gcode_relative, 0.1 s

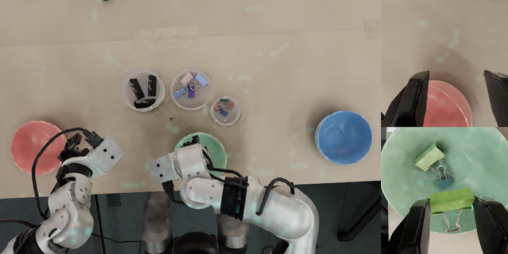R 252 -12 89, -12 -6 -99, 96 24 -13, 32. L 295 227 111, 47 15 -87, -74 -48 -48, 44. Camera 338 -4 722, -2 1 -100, -3 -100 -1

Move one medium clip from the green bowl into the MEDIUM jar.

T1 G91 G1 X1.7 Y-0.2 Z-0.1 A0.2 B-0.4 C0.0 S0.0
T2 G91 G1 X0.0 Y0.0 Z0.0 A0.0 B0.0 C0.0 S44.9
